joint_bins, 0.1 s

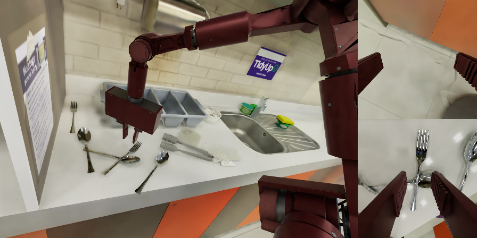R joints 73 83 -65 -86 148 62 96, 552 -336 94, 5 -12 -99, -90 -43 0, 29. L joints 74 89 -77 -82 10 45 -16, 483 390 -438, 53 -1 -85, -3 -100 0, 92. Base. Head -49 40. Camera 206 -34 491, 45 -73 -51, -70 -65 30

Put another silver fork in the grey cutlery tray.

128 135 131 126 131 127 137 76 128 128 128 128 128 128 128 255 128 128 128 128 128
